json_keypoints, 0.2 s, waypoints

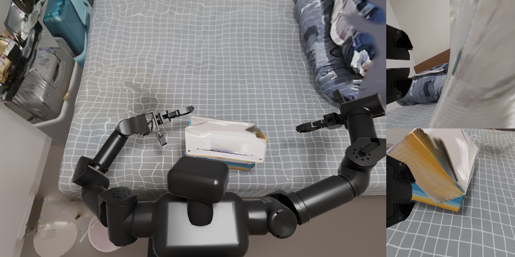R 392 -495 819, 6 71 -70, 14 -70 -70, 0. L 508 17 815, 32 -95 5, 37 8 -92, 12. Camera -35 31 1757, 42 -2 -91, -2 -100 2
{"right": {"points": [385.7, -580.1, 903.1, 391.0, -487.8, 826.0, 393.8, -501.8, 812.0]}, "left": {"points": [469.5, 130.9, 809.7, 514.0, 18.7, 800.2, 501.9, 16.0, 830.2]}}

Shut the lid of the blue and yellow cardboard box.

{"right": {"points": [385.7, -580.0, 903.1, 390.6, -487.6, 826.0, 393.5, -501.9, 811.8]}, "left": {"points": [459.3, 160.7, 818.1, 509.0, 49.4, 796.7, 488.0, 45.7, 853.8]}}
